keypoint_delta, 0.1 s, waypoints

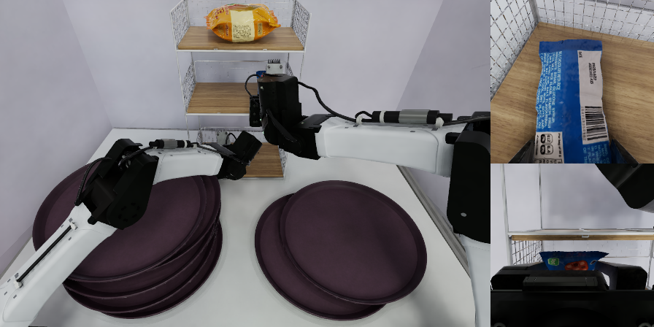R 62 306 588, -3 18 98, -100 0 -3, 54. L -63 556 622, -22 61 77, 96 0 27, 59. Camera 589, 1 66 75, 100 -1 0

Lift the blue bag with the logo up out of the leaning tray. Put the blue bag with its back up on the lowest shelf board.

R501496499487500500507499500 L502499499488501495513502503
